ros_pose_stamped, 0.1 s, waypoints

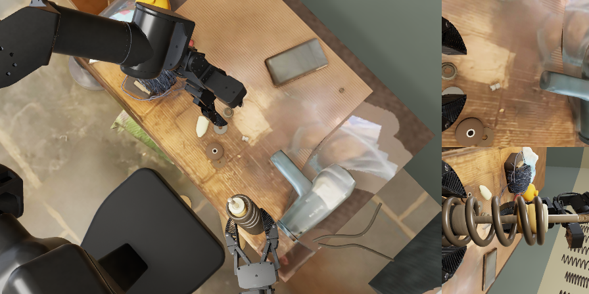R 346 -119 138, 55 79 -28, 83 -51 20, 59. L 486 90 71, 8 -49 -87, -99 -15 0, 49. Camera 347 -32 1061, 6 7 -100, 73 -68 0
right_pose: {position: {x: 0.3458, y: -0.1190, z: 0.1375}, orientation: {x: -0.666, y: -0.441, z: -0.559, w: 0.220}}
right_gripper: {position: 0.0592}
left_pose: {position: {x: 0.4859, y: 0.0905, z: 0.0709}, orientation: {x: 0.734, y: -0.628, z: 0.197, w: 0.169}}
left_gripper: {position: 0.0492}

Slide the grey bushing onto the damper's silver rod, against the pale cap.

right_pose: {position: {x: 0.3457, y: -0.1190, z: 0.1373}, orientation: {x: -0.664, y: -0.440, z: -0.562, w: 0.223}}
right_gripper: {position: 0.0179}
left_pose: {position: {x: 0.4904, y: 0.0932, z: 0.0628}, orientation: {x: 0.733, y: -0.628, z: 0.196, w: 0.171}}
left_gripper: {position: 0.0504}
